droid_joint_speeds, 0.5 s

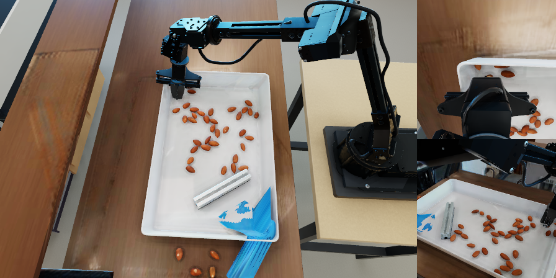R joints -23 35 -15 12 67 64, 408 -135 23, 12 17 -98, -99 3 -12, 0. Camera 320 241 541, 2 -44 -90, -100 -4 0

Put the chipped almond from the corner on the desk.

[0.04, -0.03, -0.05, -0.13, 0.07, 0.01, 1.00]
